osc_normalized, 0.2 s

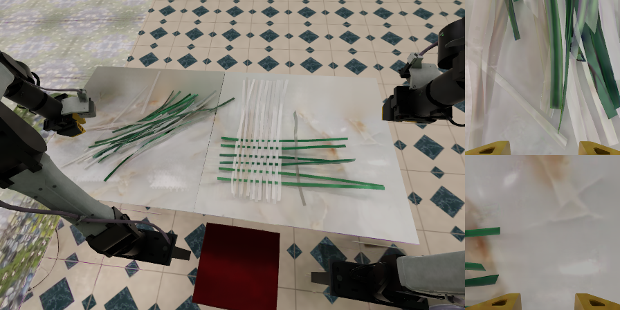R 362 -319 185, 35 0 -94, 1 -100 0, 24. L 298 557 114, 15 -9 -98, -91 -41 -10, 30. Camera -17 -9 619, 46 14 -88, 15 -99 -7

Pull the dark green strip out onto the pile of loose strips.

[0.000, 0.000, 0.000, 0.000, 0.000, 0.000, 0.48, 0.004, -0.001, 0.005, -0.001, -0.004, 0.002, 0.35]
